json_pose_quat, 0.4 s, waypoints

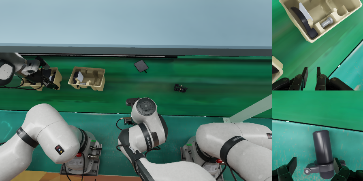R 116 26 101, 11 12 -99, 13 -99 -10, 78. L 310 529 145, 0 -35 -94, -64 -72 27, 23. Camera -106 -1 931, 46 4 -89, 4 -100 -3
{"right": {"position": [0.116, 0.026, 0.101], "rotation": [0.055, -0.995, -0.063, -0.056], "gripper": 0.078}, "left": {"position": [0.310, 0.529, 0.145], "rotation": [0.167, 0.925, -0.336, 0.061], "gripper": 0.023}}

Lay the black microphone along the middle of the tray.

{"right": {"position": [0.100, 0.008, 0.097], "rotation": [0.015, -0.983, -0.147, -0.105]}}
